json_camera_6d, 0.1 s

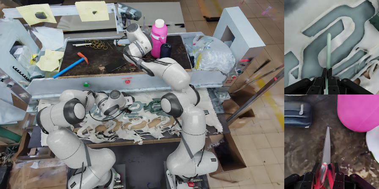R -7 -278 1239, 14 27 95, 89 38 -24, 33. L -131 140 1353, 12 40 91, 84 44 -31, 6. Camera 1296, -1 -54 -84
{"right": {"position": [-0.007, -0.278, 1.239], "rotation": [0.424, -0.886, 0.188, 0.895, 0.378, -0.238], "gripper": 0.033}, "left": {"position": [-0.131, 0.140, 1.353], "rotation": [0.521, -0.805, 0.285, 0.845, 0.437, -0.308], "gripper": 0.006}}

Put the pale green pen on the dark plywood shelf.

{"right": {"position": [-0.010, -0.281, 1.246], "rotation": [0.410, -0.898, 0.161, 0.898, 0.366, -0.244], "gripper": 0.000}, "left": {"position": [-0.142, 0.116, 1.304], "rotation": [0.534, -0.797, 0.283, 0.838, 0.455, -0.302], "gripper": 0.000}}
